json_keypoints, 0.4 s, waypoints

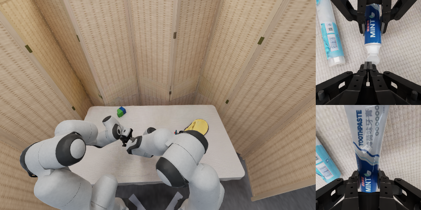R 390 107 77, 9 32 -94, -96 27 0, 28. L 425 190 91, -10 -38 -92, -96 28 -2, 1. Camera -84 -50 1098, 69 2 -73, 1 -100 -2
{"right": {"points": [379.5, 68.1, 189.9, 413.3, 100.0, 76.7, 367.5, 113.1, 76.7]}, "left": {"points": [436.4, 235.3, 201.4, 414.7, 192.7, 90.8, 435.1, 186.7, 91.2]}}

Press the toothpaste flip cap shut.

{"right": {"points": [380.8, 69.3, 189.9, 401.0, 106.1, 77.1, 381.6, 111.4, 77.1]}, "left": {"points": [428.3, 226.5, 194.5, 406.1, 185.2, 83.6, 425.3, 179.6, 83.7]}}
